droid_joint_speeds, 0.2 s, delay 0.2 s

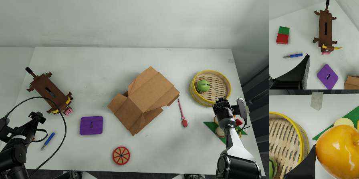R joints -12 96 -60 -37 48 97, 323 -469 103, 17 -49 -86, -99 -9 -14, 78. L joints 27 48 -63 1 66 -31, 203 398 300, 60 32 -74, 73 -60 33, 100. Camera 62 -21 943, 42 2 -91, 2 -100 -2

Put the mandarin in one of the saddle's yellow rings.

[0.00, -0.07, 0.15, -0.07, -0.07, 0.05, 0.28, 0.00, 0.00, 0.00, 0.00, 0.00, 0.00, 0.00]
